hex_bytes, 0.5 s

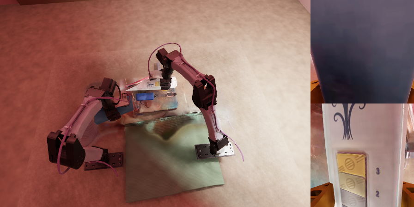R 32 855 583, -22 98 1, -7 -3 100, 63. L -243 818 388, 0 98 20, 41 19 -89, 81. Camera 948, -1 89 46, 100 2 0

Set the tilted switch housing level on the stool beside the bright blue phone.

7F281C80182B80580D8D58008008008008008005B1
